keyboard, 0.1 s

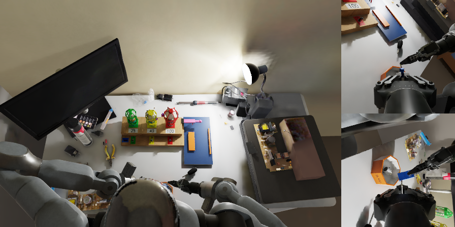R 21 1221 235, -80 54 25, -48 -83 29, 3. L -18 1204 216, 68 72 9, 61 -51 -60, 8. Camera 1305, 2 90 44, 100 -2 0

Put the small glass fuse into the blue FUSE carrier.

R> s1 i3 e1 l1 x3 L> x8
